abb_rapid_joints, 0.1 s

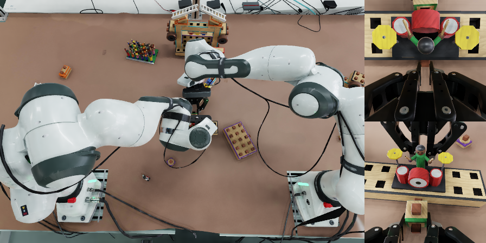R joints 29 60 26 -71 4 100 -138, 336 10 30, -63 -2 -77, -7 100 3, 32. L joints -70 26 2 -128 33 155 -99, 219 8 28, 26 0 -97, 0 -100 0, 14. Camera -49 58 1044, 33 1 -95, 1 -100 -1
T_ROB_R: MoveAbsJ [29.2,59.9,26.1,-71.1,4.3,100.2,-137.8], vmax, fine, tool0;
T_ROB_R: g_MoveTo 31.6;
T_ROB_L: MoveAbsJ [-70.0,25.6,1.5,-127.7,32.8,155.1,-99.2], vmax, fine, tool0;
T_ROB_L: g_MoveTo 13.7;

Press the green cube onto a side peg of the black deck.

T_ROB_R: MoveAbsJ [28.3,61.7,26.4,-70.4,7.4,98.6,-136.6], vmax, fine, tool0;
T_ROB_R: g_MoveTo 0.3;
T_ROB_L: MoveAbsJ [-69.8,25.4,1.7,-127.9,32.9,155.3,-99.0], vmax, fine, tool0;
T_ROB_L: g_MoveTo 0.4;
